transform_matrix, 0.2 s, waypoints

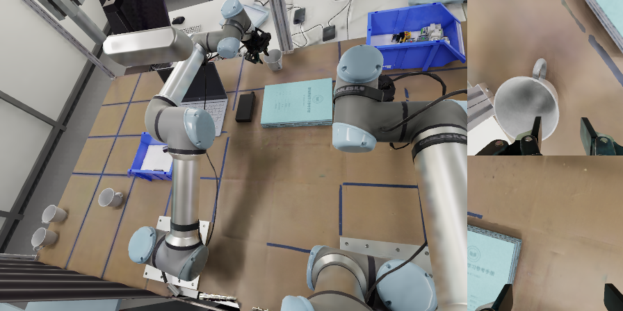R 438 -251 236, 21 5 -98, -95 -23 -22, 88. L 872 74 118, 18 -14 -97, -78 58 -23, 42. Camera 4 -215 927, 39 37 -84, 15 -93 -34
right matrix: 0.238 -0.948 0.213 0.438 -0.971 -0.232 0.053 -0.251 -0.001 -0.219 -0.976 0.236; gripper: 0.088
left matrix: -0.596 -0.782 0.181 0.872 -0.803 0.579 -0.140 0.074 0.005 -0.228 -0.974 0.118; gripper: 0.042

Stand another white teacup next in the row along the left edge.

right matrix: 0.235 -0.948 0.214 0.437 -0.972 -0.230 0.052 -0.251 -0.001 -0.220 -0.975 0.236
left matrix: -0.595 -0.783 0.179 0.875 -0.803 0.579 -0.140 0.072 0.006 -0.227 -0.974 0.101
